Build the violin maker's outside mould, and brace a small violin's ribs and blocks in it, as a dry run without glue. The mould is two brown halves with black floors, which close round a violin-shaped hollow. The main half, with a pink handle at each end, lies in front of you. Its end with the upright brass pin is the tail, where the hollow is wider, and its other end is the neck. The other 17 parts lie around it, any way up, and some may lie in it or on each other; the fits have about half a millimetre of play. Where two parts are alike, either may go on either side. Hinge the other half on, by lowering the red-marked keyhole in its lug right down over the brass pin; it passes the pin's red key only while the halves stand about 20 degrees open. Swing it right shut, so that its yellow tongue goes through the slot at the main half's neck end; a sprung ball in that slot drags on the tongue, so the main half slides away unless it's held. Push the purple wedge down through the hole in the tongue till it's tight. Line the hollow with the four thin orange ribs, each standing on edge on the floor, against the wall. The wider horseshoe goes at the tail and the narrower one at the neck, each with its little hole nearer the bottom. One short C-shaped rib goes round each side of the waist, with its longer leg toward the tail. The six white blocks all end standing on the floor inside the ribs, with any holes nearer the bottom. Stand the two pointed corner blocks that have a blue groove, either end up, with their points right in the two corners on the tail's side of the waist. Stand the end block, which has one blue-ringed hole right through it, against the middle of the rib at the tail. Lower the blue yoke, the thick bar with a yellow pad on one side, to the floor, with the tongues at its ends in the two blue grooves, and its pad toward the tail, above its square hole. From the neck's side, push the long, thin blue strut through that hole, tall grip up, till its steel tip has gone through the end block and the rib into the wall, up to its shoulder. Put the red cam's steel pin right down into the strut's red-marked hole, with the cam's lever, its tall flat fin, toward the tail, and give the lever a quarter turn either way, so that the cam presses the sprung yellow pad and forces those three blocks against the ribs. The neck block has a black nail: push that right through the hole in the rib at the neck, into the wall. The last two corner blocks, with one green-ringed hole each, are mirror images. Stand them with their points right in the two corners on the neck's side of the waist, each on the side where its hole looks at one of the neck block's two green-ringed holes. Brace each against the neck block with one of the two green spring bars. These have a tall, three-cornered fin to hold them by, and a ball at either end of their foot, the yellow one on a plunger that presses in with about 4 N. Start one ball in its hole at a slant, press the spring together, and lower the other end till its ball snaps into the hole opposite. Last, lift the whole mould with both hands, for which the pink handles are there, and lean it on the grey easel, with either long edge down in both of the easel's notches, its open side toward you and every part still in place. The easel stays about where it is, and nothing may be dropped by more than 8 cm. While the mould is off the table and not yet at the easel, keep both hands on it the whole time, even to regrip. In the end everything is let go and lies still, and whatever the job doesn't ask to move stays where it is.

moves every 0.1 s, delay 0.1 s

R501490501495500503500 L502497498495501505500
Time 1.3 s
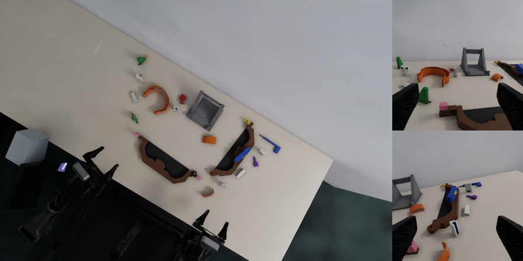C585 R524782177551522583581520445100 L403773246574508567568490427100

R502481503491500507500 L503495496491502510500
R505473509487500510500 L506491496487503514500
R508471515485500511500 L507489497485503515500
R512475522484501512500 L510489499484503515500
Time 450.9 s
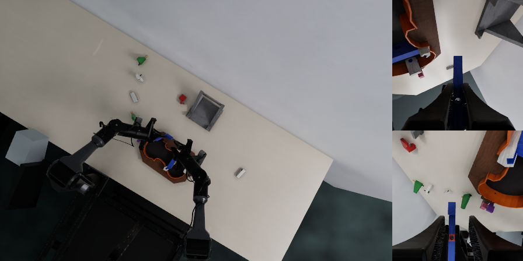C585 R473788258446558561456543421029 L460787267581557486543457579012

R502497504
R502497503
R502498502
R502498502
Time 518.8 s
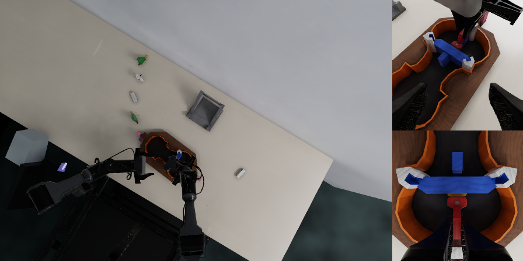C585 R480815232483598513560500580009 L446801234570572499499500400080

R499504500498499497493
R499505500
R499505500
R499504500
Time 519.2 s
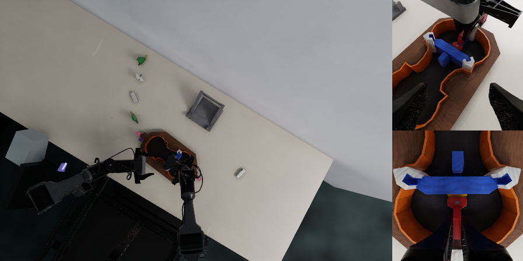C585 R480816232485598511560500580009 L446801234570572499499500400080

R499503500
R499502500
R499502500
R499502500
R500502500
R499502500
R499502500
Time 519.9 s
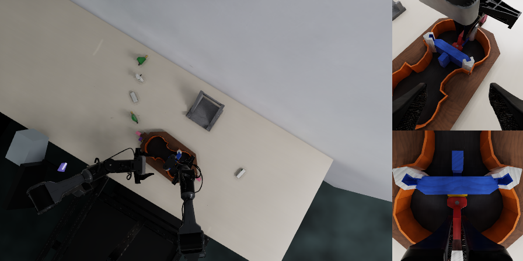C585 R480816232485598511560500580009 L446801234570572499499500400080

R500502500
R500502500
R498501499500507500493
R498500498500515500493
R497501497500521500493
R496501497501523500493
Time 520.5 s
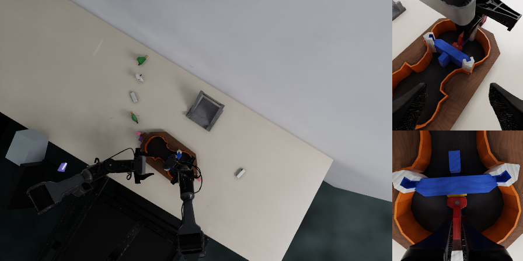C585 R480816232486598512565500576009 L446801234570572499499500400080

R496501497501524500493
R496501497501524500493
R496501498500524500493
R495501498500523501493
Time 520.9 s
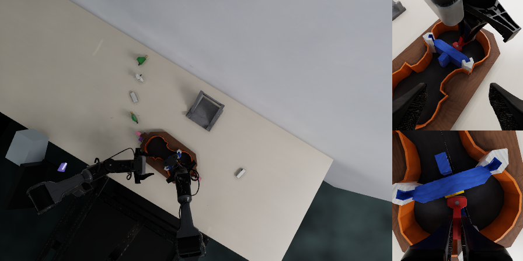C585 R479816231490598515584500554009 L446801234570572499499500400080

R495501498500523501493
R495501498501524500493
R495501499500525500493
R495501499500525500493
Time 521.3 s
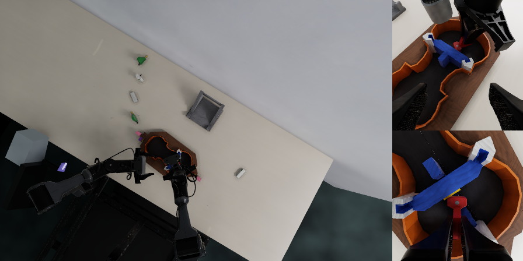C585 R478816230495598517595500531009 L446801234570572499499500400080

R495501499500525501493
R495501499500524501493
R495501500500524501493
R495501500500524500493
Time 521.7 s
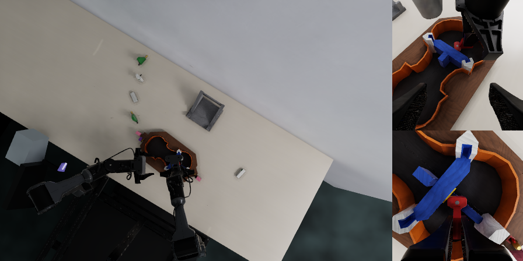C585 R477816229499598518600500504009 L446801234570572499499500400080

R495501501500524500493
R495501501500524500493
R495501501499524500493
R495501501499524500493
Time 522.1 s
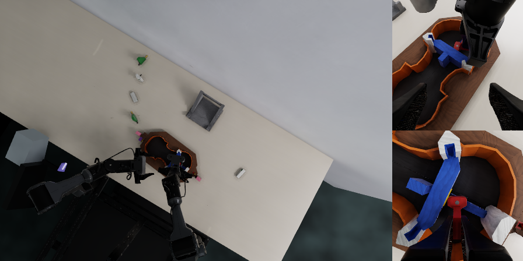C585 R475816229504598518597501478009 L446801234570572499499500400080

R495501502499524500493
R495501502500524500493
R496501502499524500493
R496501503499524500493
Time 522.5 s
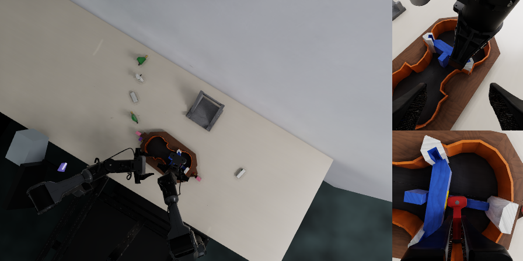C585 R474816229508598517588501452009 L446801234570572499499500400080

R497501502499516499493
R498501501500508499493
hold
hold
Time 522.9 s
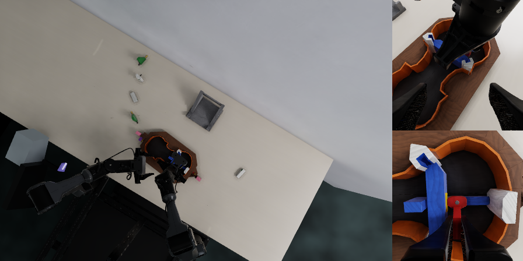C585 R473816230510598515578501438009 L446801234570572499499500400080

hold
hold
hold
hold
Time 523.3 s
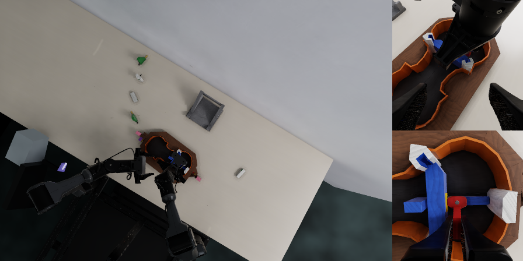C585 R473816230511598515578501438009 L446801234570572499499500400080

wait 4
R500500499
R501500499
hold
hold
R501500499500501500514
R501500499500501500513
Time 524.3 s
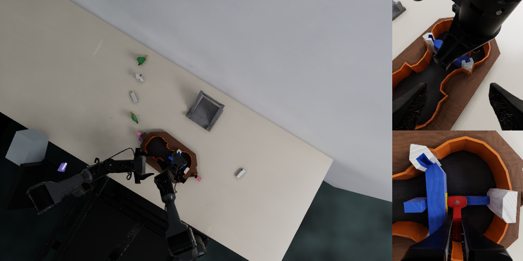C585 R473816230511598515578500437009 L446801234570572499499500400080

R501500499500500500510
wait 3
R500496499
R500493499
R499487498
R498482497
R497474496
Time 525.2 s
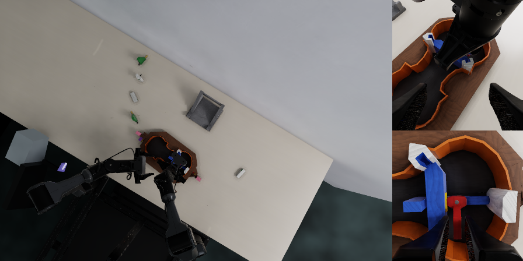C585 R473816229512598514578500438020 L446801234570572499499500400080

R497469495
R497471495
R497476496
R503478495500500502500
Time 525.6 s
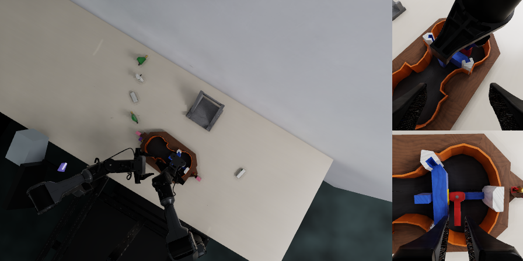C585 R472809229512598515578500438020 L446801234570572499499500400080

R509477493500499504500
R516471490501496507500 L503496507
R525467487501494509500 L507493513499498499500
R523473487501495507500 L507493512
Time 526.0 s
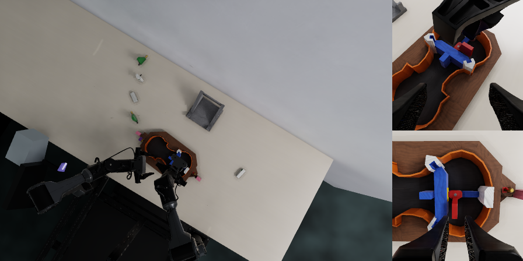C585 R475802228508598517580504440020 L447800236570572500499501400080

R522473484503493507500 L510492516497497499500
R523472481505492508500 L514490522496496499500
R525470480506491509500 L516489527496496499500
R522470482508491508500 L515490531496495500473
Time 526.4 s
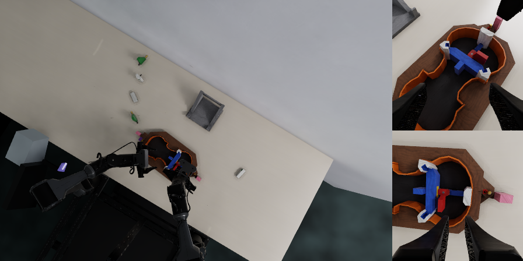C585 R483793223499598520584512447020 L450798243570571503504501400080

R519472483510491507500 L513491534496495500473
R518473482510491507500 L512492537496495501485
R513479487508493505500 L508495527496496501500
R510480488509493504500 L506496527496496501500
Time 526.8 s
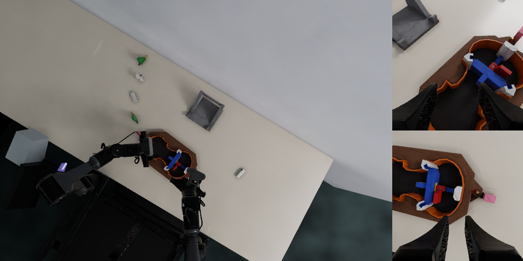C585 R490785217489595529587523457020 L455795256570571507510499401054

R510481486511493503500 L505498531496495501500
R512479484512493503500 L505497537496494501500
R509482489511495503500 L503498528497495501500
R507482490511495502500 L500499529497495502500
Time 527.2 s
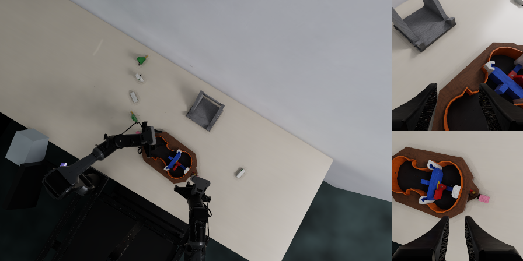C585 R494779213484592537589529466020 L457794268569572510516497401054

R507482489512495501500 L498500532497495502500
R508481487514494500500 L497500539497494502500
R506484490511495500500 L497500529497495502500
R505485491512496499500 L495502529497495502500
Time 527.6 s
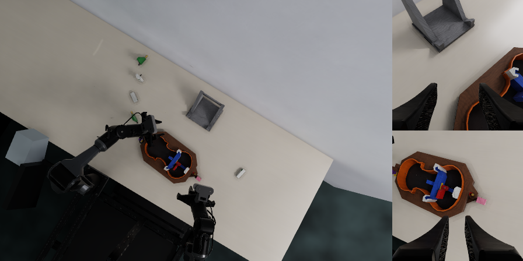C585 R497775209481587546591533475020 L457794280566574513523497403054

R505485490513496498500 L493503531497494502500
R506484488514496497500 L492503537497493503500
R505486492512496498500 L493502529497494502500
R504488493512497497500 L491503529497494502500
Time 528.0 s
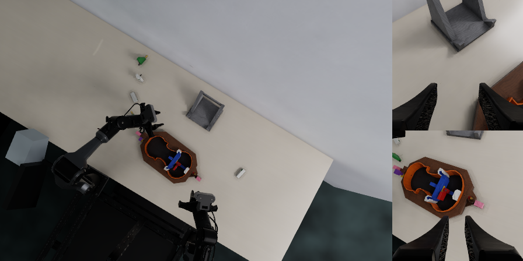C585 R499771206481581555593533483020 L455795292563576517530496405054

R504490492512497496500 L488504531497494503500
R504489490513497495500 L485505537497493503500
R503490493511498497500 L488504528498494503500
R501492497508499499500 L486505527498494503500
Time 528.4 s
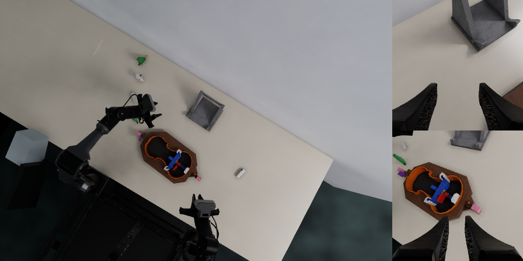C585 R500769203483576563595530490020 L452796303560578520537496407054

R500494500505500500500 L484506529497493503500
R500496501503500500500 L481507534497492503500
R500496501 L484505526497493502500
R500496501 L482505526498493502500
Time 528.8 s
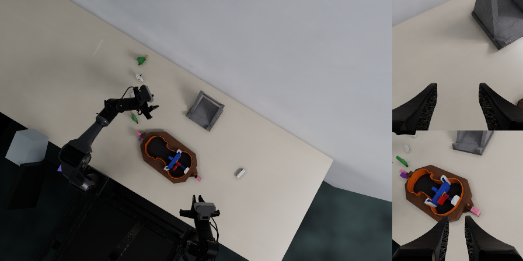C585 R500768202483574565595529493020 L447799313555580523544496410054

R500496501 L480506528498493503500
R500496501 L477507532498492503500
R500496501 L481506525498493503500
R500496501 L479506524498492503500
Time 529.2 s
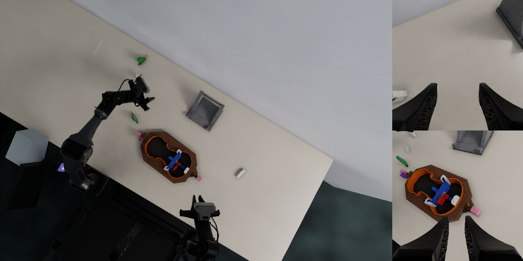C585 R500768202483574565595529493020 L441801324551582527551497414054

R500496500 L477507525498492503500
R500497500 L474508529498491503500
L478507522498493502500
L478507521498493502500
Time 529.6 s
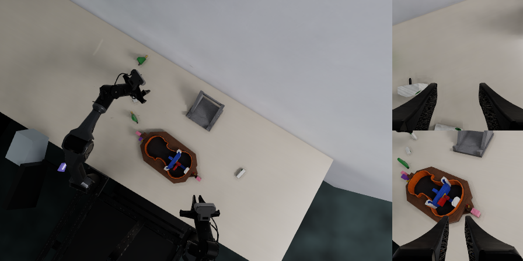C585 R500768202483573566595529493020 L433804333545584531558499419054

L479506519498493502500
L479506518498493503500
L481505515498494502500
L485504512498495502500
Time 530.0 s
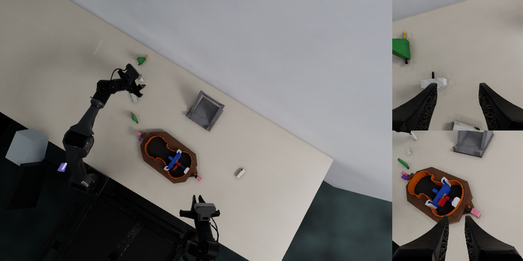C585 R500767202483573567595529493020 L427806340540585533564500423054

L488503509498496501500
L491502507499497501500
L492502505499497501500
L492502505
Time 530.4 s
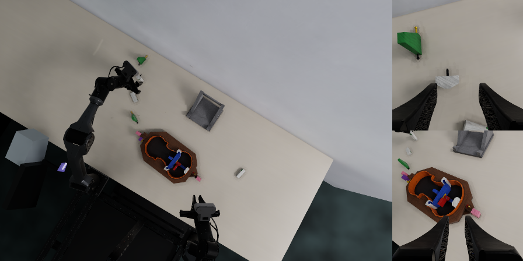C585 R500767202483572567595529493020 L423808343537586534567500426054

L493501505499497500500
L493501505
L493501504499497500500
L495500502
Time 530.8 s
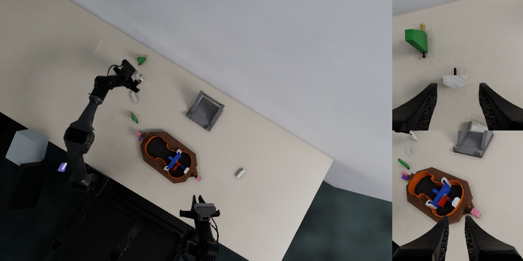C585 R500767202483572567595529493020 L421809345536587535568501427054

L497499500
L499498500
L499498499
L499498499
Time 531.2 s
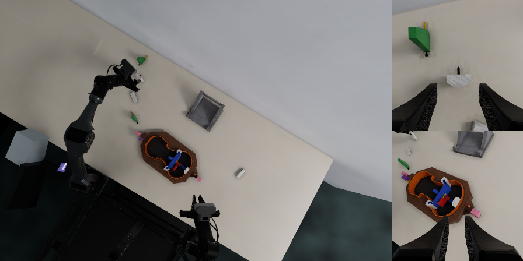C585 R500767202483572567595529493020 L420810346535587535569501428054

L499499499
L499499499
L499499499
L499498499
L499498499
L499498499
L499498499
L499498499
L499498499
L500498499
L500498499
hold
L500498500
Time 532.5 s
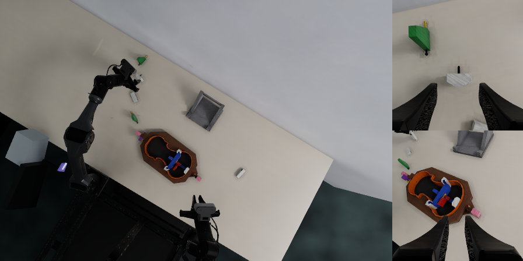C585 R500767202483572567595529493020 L420810346535587534570500428054

L500498500
L500498500
L500498500
L500498500
L500498500
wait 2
L505504502
L508510504
L508510504
L507513504
L508513505
L508511505
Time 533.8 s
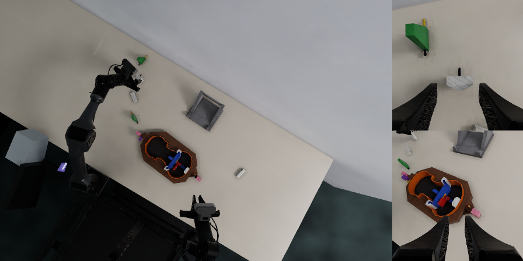C585 R500767202483572567595529493020 L421813347535587534570499429054

L508509506
L507508506
L507508506
L506506505
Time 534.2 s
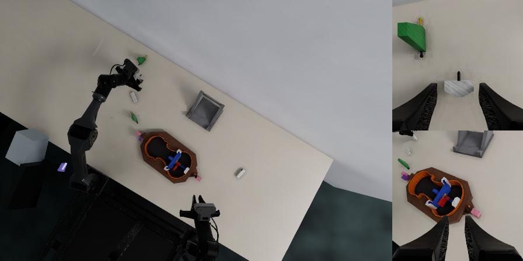C585 R500767202483572567595529493020 L422816348535588533570499429054

L506506505
L506506505
L506504504
L505503503
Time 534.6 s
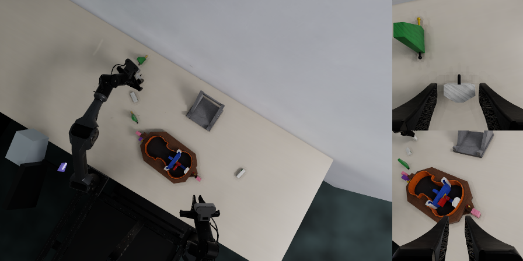C585 R500767202483572567595529493020 L423817348535588533570499429054

L504501503
L504501503
L504501503
L504501503
L504501503502500500460
L504501502502500500460
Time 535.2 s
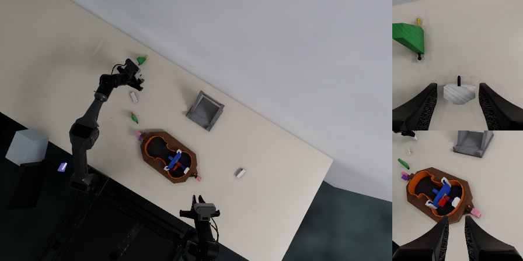C585 R500767202483572567595529493020 L423818349535587533570499429047

L504501502502500500461
L504502502502500500466
L503502502501500500466
L503502502501500500466
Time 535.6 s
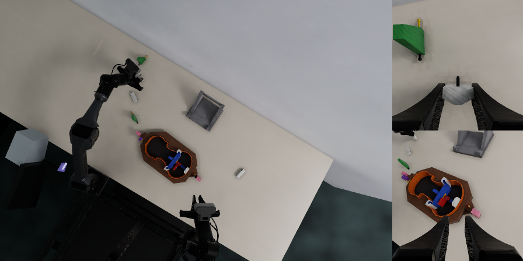C585 R500767202483572567595529493020 L423818349535587534570500429035

L503502501
L503502501
L503501501
L503501501
L503502501
L503502501
L503502501
L503502501
L503501501
L503501501
L503501501
L503501501
L502501501
L502501501
L502501501
L502501501
L502501501
L502501501
L502501501
L502501501
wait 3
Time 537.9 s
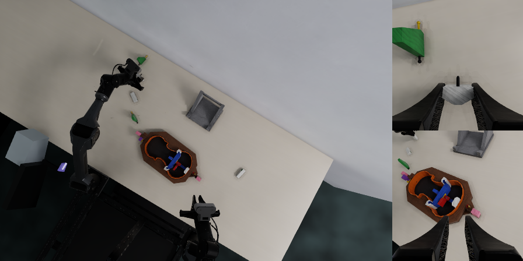C585 R500767202483572567595529493020 L424818349535587535570500429035

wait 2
R497499502499504507500 L505497493498498498490
R495498505497507513500 L510492488495496495490
R493498508495509519500 L518489477491494491490
R491498510494510522500 L525485467487492488490
